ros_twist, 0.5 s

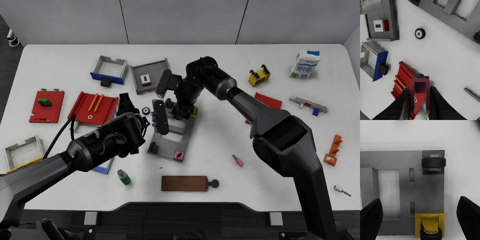R 405 23 60, 7 25 -97, 97 -26 0, 75. L 297 148 176, 51 13 -85, -83 -17 -53, 16. Camera -14 16 840, 43 1 -90, 2 -100 0

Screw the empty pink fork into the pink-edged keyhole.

right_twist: {linear: {x: 0.000, y: 0.000, z: -0.002}, angular: {x: 0.00, y: 0.00, z: 0.00}}
right_gripper: {position: 0.075}
left_twist: {linear: {x: -0.011, y: -0.062, z: -0.007}, angular: {x: 0.39, y: 0.17, z: -0.56}}
left_gripper: {position: 0.000}
